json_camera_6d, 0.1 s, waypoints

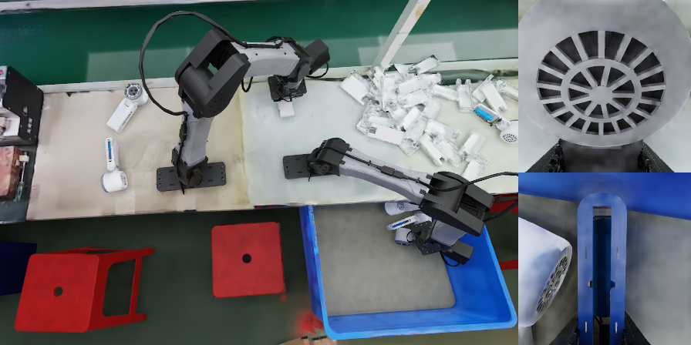R 580 229 1071, 32 15 94, 28 93 -24, 20. L 75 -244 932, -6 3 100, 98 -20 7, 41. Camera 859, 0 -28 -96
{"right": {"position": [0.580, 0.229, 1.071], "rotation": [0.904, -0.343, -0.256, 0.283, 0.927, -0.245], "gripper": 0.020}, "left": {"position": [0.075, -0.244, 0.932], "rotation": [-0.200, -0.980, 0.016, 0.978, -0.199, 0.068], "gripper": 0.041}}

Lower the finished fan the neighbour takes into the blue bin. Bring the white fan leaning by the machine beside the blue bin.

{"right": {"position": [0.568, 0.228, 1.075], "rotation": [0.921, -0.327, -0.212, 0.270, 0.928, -0.256], "gripper": 0.000}, "left": {"position": [0.074, -0.243, 0.932], "rotation": [-0.198, -0.980, 0.017, 0.978, -0.197, 0.063], "gripper": 0.000}}
